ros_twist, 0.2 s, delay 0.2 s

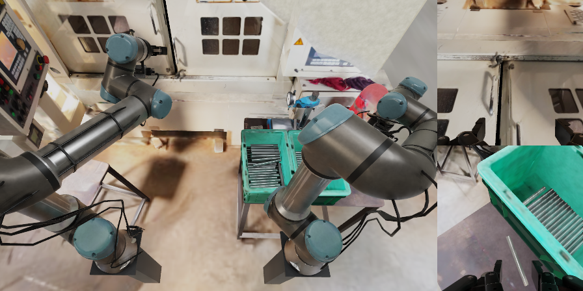R 355 -567 157, -21 24 -95, 64 77 5, 41. L 639 240 397, 78 0 -63, 0 100 1, 87. Camera -192 -21 1044, 54 0 -84, 1 -100 1

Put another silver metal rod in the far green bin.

right_twist: {linear: {x: 0.010, y: 0.028, z: -0.117}, angular: {x: 0.06, y: -0.07, z: 0.00}}
right_gripper: {position: 0.041}
left_twist: {linear: {x: 0.000, y: 0.000, z: 0.000}, angular: {x: 0.00, y: 0.00, z: 0.00}}
left_gripper: {position: 0.087}
